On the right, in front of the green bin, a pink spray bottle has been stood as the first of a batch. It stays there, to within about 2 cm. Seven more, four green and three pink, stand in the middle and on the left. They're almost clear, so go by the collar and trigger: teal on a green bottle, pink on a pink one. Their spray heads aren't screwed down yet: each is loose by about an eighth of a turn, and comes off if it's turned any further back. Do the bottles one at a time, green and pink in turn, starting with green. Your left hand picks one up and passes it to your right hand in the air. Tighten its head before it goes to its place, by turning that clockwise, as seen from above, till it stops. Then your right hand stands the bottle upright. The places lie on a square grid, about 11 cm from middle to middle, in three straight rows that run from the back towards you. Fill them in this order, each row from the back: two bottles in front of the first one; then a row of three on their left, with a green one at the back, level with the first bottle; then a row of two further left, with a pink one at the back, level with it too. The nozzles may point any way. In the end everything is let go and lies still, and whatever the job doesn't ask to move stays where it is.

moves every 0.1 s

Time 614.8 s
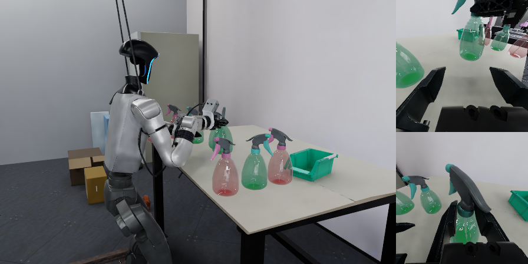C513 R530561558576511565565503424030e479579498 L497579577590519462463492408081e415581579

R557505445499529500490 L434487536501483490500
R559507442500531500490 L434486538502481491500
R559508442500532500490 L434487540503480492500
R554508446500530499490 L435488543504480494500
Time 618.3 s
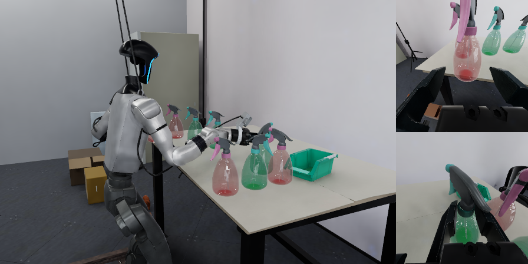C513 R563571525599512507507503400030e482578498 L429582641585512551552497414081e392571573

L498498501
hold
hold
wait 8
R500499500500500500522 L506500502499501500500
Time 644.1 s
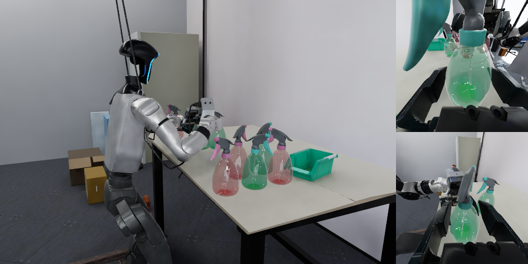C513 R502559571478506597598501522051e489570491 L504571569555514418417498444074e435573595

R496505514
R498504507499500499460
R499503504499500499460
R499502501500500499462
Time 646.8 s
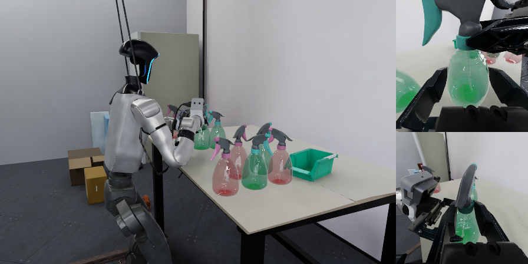C513 R503560573524508597597501476030e481577494 L505570570588512454454498411069e422580587

R498500501 L500506502
R498499501 L499506502
R498499500 L499505502
R498499500 L500505502
R498499500 L500505502
R498499501 L500505502
R498499501 L500505502
R498499501 L500505502
R498499501 L499505502
R498499501 L499505502
R498499500 L500504502
R499498500 L500504501
R500500500500500500490 L500500500500500500490
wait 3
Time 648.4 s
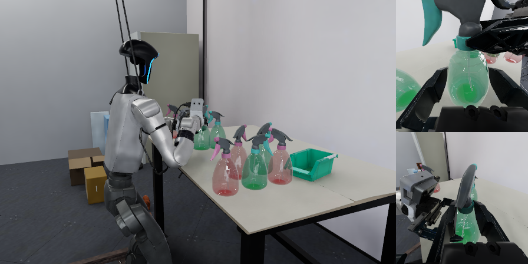C513 R503561573525508597597501475030e481578494 L505570570588513455454498411069e422580586

L500500500500500500514
L500500500500500500514
L500500500500500500512
hold
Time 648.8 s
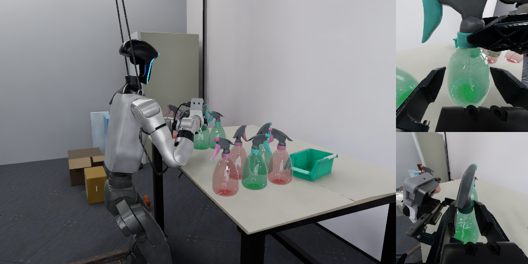C513 R503560573525507597597501475030e481578494 L505571571589513455455498411081e421580586

hold
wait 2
L494499503
L487499506
R502502492 L474498516500499500500
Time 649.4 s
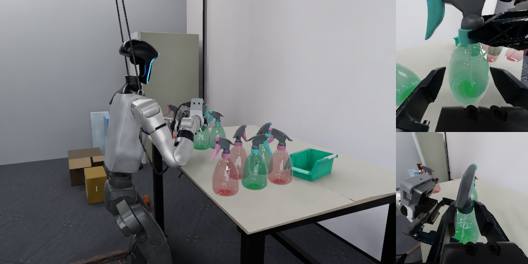C513 R503561573524508597597501475030e480578493 L502572572589514456456498410081e418579586

R504502485 L465495522500498499500
R509502466 L460496538500492498500
R511500452503500501490 L460497551500486497500
R513500436504502500490 L463500563500479497500
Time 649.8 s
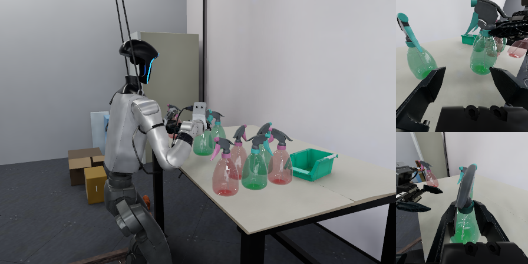C513 R506564560525511596597502474030e475576482 L489573586593515466466497406081e406576584

R513496430505503499490 L466503570501476498500
R511493426504507498490 L469505572501474498500
R510491425504510498490 L469507573500473499500
R509494423503515498490 L468508573499473500500
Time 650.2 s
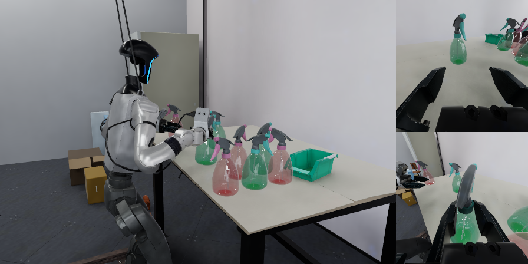C513 R508566534534509594594505466030e459571467 L479575610599514496496498400081e401575581

R508495423503517497490 L467509574499472501500
R507499431502517497490 L467510574499472502500
R507503438501516497490 L467509574500472502500
R506508453500512498490 L467509573500473503500
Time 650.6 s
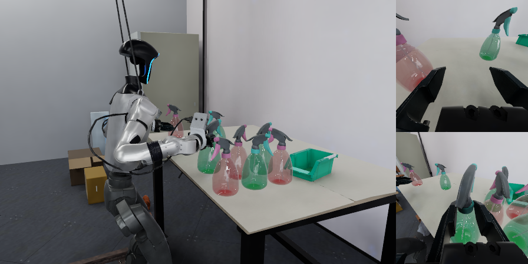C513 R510566512551506586586504449030e445568465 L470579635595515526527496404081e402575584

R505513463499510499490 L467509571500473503500
R503514477499506499490 L470508560500477503500
R501514485499504500490 L474507550500480503500
R500510491 L480505535500486502500
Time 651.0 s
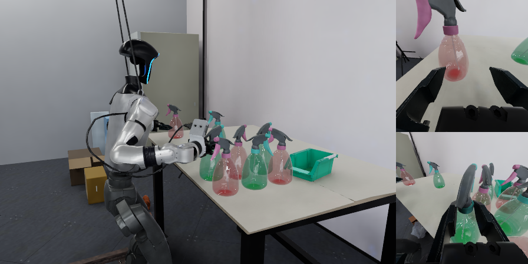C513 R511570505556505583583503444030e442569466 L462582655585518549550496414081e406574589

R499507495 L485502526500490502500
R499504497 L490500515501494501500
R499502497 L493498508501497501500
R499502497 L495497504
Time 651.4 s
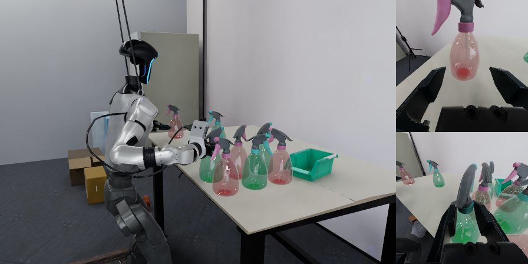C513 R511571505556505583583503444030e441569466 L460583659582519554555496417081e408573590

R499502497 L496497503
R500502497 L496497503
R499502497 L497497502
R499502497 L497497502
R499502497 L497497502
R499502497 L497497502
R499502497 L497497502
R499502497 L497497502
R500502497 L497497502
R500502497 L497497502
R500502497 L497497502
R499501498 L497497502
R499501497 L497498502
R499501498 L498498501
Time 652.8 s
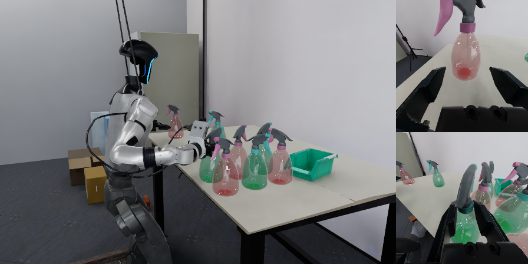C513 R511571505556505582582503443030e441569466 L459583660582519555556497417081e408573591

R500501498 L499499501
R500501498
R500501498
R500501498
R500501498
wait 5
R500499500500500500522 L505499504
R500499500500500500522 L511499508
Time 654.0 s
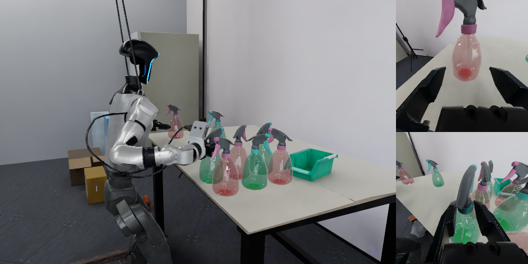C513 R511571504557506582582503443040e441569466 L460582661582518555556497417081e409573592

R500499500500500500519 L523500514
L530504518
R497500497 L529506518
R495499494 L523509515
